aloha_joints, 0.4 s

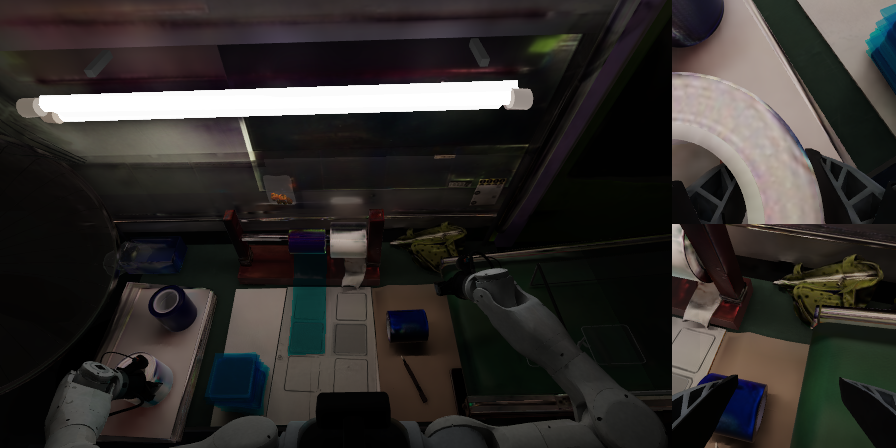R joints -113 12 116 -114 117 49 -23, 465 -312 300, 57 14 -81, 24 -97 0, 80. L joints 51 21 -11 -80 -55 7 -49, 225 607 131, 29 -16 -94, -51 -86 -1, 35. Camera -65 6 1245, 63 3 -77, 1 -100 -3
[0.884, 0.361, -0.196, -1.401, -0.958, 0.124, -0.861, 0.45, -1.972, 0.204, 2.021, -1.982, 2.045, 0.850, -0.395, 1.00]

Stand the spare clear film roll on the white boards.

[0.888, 0.368, -0.195, -1.412, -0.959, 0.126, -0.848, 0.78, -1.972, 0.204, 2.021, -1.982, 2.045, 0.850, -0.395, 1.00]
